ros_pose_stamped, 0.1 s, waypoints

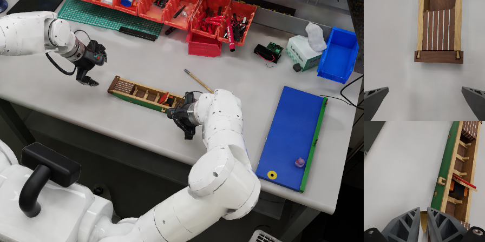R 473 -74 85, 16 53 -83, 80 42 43, 8. L 505 264 86, 33 -17 -93, -94 -17 -30, 81. Camera -101 -397 1181, 45 24 -86, 48 -88 0
right_pose: {position: {x: 0.4727, y: -0.0741, z: 0.0848}, orientation: {x: -0.457, y: -0.840, z: -0.286, w: 0.058}}
right_gripper: {position: 0.0075}
left_pose: {position: {x: 0.5050, y: 0.2639, z: 0.0864}, orientation: {x: -0.744, y: 0.642, z: -0.182, w: 0.043}}
left_gripper: {position: 0.0814}

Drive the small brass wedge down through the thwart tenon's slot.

right_pose: {position: {x: 0.4779, y: -0.0654, z: 0.0870}, orientation: {x: -0.476, y: -0.820, z: -0.305, w: 0.095}}
right_gripper: {position: 0.0000}
left_pose: {position: {x: 0.5048, y: 0.2638, z: 0.0863}, orientation: {x: -0.742, y: 0.644, z: -0.179, w: 0.044}}
left_gripper: {position: 0.0813}
